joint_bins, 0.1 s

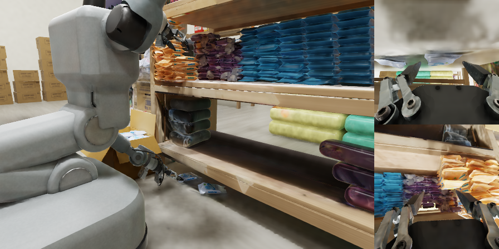R joints -83 -63 98 134 2 -12 -66, 405 -18 726, 83 7 -55, -9 100 0, 80. L joints 51 -66 36 -67 134 7 28, 470 73 28, 78 -20 -59, 25 97 -1, 101. Camera -402 -795 624, 72 66 -22, 68 -74 0

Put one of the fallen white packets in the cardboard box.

128 128 128 128 128 128 128 203 125 124 128 136 128 130 124 255
